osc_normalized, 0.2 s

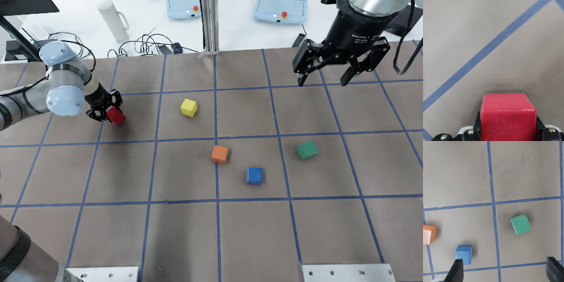R 517 -245 341, 0 -2 -100, -6 -100 2, 87. L 653 410 38, -1 0 -100, 78 -63 -1, 50. Camera 223 -13 694, 41 4 -91, -2 -100 -5

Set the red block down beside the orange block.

[0.000, 0.000, 0.000, 0.000, 0.000, 0.000, -1.00, 0.001, -0.001, 0.075, 0.000, 0.000, 0.000, 0.79]
